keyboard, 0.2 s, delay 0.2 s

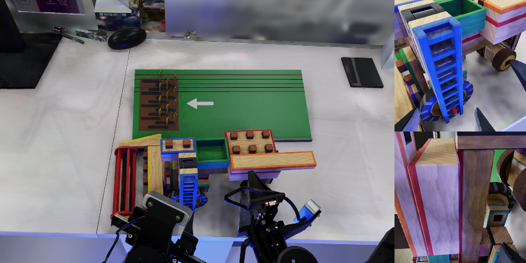R 120 585 281, -24 3 97, 0 100 -3, 87. L -8 590 235, 42 35 84, 89 3 -45, 46. Camera 701, 4 82 57, 100 -4 0

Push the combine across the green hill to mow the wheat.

R> a3 f1 w13 L> d6 f6 w11
